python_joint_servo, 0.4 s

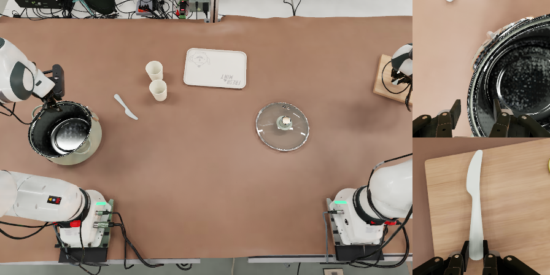R joints -15 31 -14 -119 19 164 -10, 568 -849 51, 23 -15 -96, -54 -84 0, 23. L joints -10 -7 29 -152 8 147 89, 402 663 129, 1 1 -100, -97 -22 -1, 51. Camera -93 68 1033, 36 -1 -93, -1 -100 1
right.servo_j([-0.256, 0.546, -0.236, -2.074, 0.324, 2.866, -0.171])
right.gripper.move(0.023)
left.servo_j([-0.173, -0.124, 0.501, -2.661, 0.143, 2.568, 1.552])
left.gripper.move(0.051)

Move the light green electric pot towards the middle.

right.servo_j([-0.198, 0.454, -0.304, -2.091, 0.293, 2.771, -0.145])
right.gripper.move(0.000)
left.servo_j([-0.176, -0.085, 0.502, -2.636, 0.093, 2.568, 1.587])
left.gripper.move(0.052)
